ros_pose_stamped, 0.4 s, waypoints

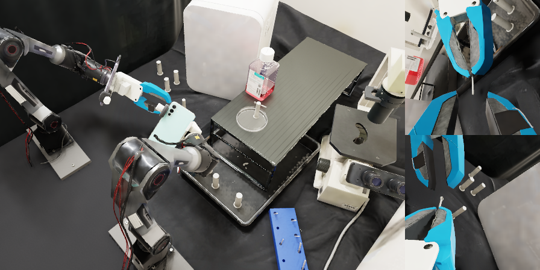R 324 -16 129, 43 83 -36, 76 -11 64, 2. L 315 38 142, 42 -83 -37, -55 9 -83, 31. Camera -108 -562 904, 44 44 -79, 71 -71 0
right_pose: {position: {x: 0.3240, y: -0.0163, z: 0.1287}, orientation: {x: -0.497, y: -0.659, z: -0.557, w: 0.094}}
right_gripper: {position: 0.0017}
left_pose: {position: {x: 0.3149, y: 0.0379, z: 0.1417}, orientation: {x: -0.372, y: 0.738, z: -0.562, w: 0.003}}
left_gripper: {position: 0.0305}

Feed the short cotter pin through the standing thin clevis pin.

right_pose: {position: {x: 0.3237, y: -0.0164, z: 0.1285}, orientation: {x: -0.498, y: -0.659, z: -0.556, w: 0.094}}
right_gripper: {position: 0.0000}
left_pose: {position: {x: 0.3238, y: 0.0229, z: 0.1327}, orientation: {x: -0.373, y: 0.738, z: -0.563, w: 0.004}}
left_gripper: {position: 0.0311}
